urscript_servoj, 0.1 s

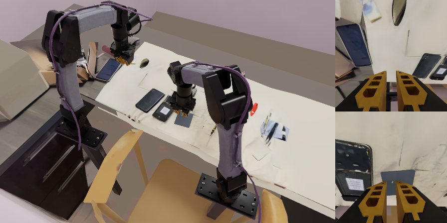R joints 47 115 79 -54 0 46, 248 -42 20, -1 0 -100, 1 -100 0, 13. L joints -7 105 88 -73 0 -6, 337 270 118, 0 0 -100, -1 -100 0, 14. Camera -275 -204 798, 53 23 -82, 40 -92 0
servoj([0.8168, 2.0081, 1.3863, -0.9490, -0.0087, 0.8098]) # right
rq_move(219) # right
servoj([-0.1170, 1.8357, 1.5409, -1.2796, -0.0003, -0.1123]) # left
rq_move(216) # left

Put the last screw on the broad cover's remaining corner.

servoj([0.8162, 2.0141, 1.3835, -0.9476, -0.0084, 0.8095]) # right
rq_move(220) # right
rq_move(218) # left
